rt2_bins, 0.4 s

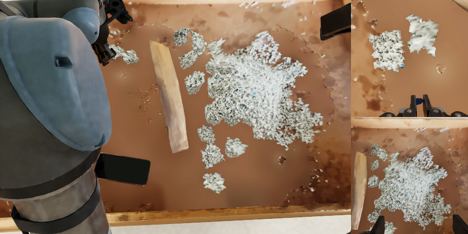R 380 -307 433, 49 0 -87, 1 -100 1, 88. L 635 165 68, 0 0 -100, -76 -65 0, 13. Camera 67 6 767, 46 -6 -89, -7 -100 3

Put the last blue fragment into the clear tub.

0 128 128 128 128 128 128 0 49 166 132 128 128 128 255
